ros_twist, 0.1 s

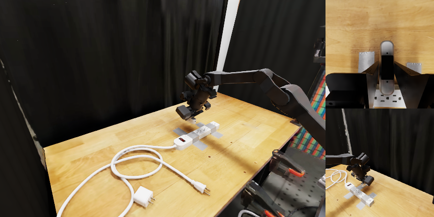R 591 -16 65, 41 0 -91, 0 -100 0, 22. Camera 135 536 460, 69 -58 -44, -63 -77 3

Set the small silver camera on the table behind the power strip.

twist: {linear: {x: -0.002, y: 0.003, z: 0.000}, angular: {x: 0.03, y: 0.01, z: -0.01}}
gripper: {position: 0.000}
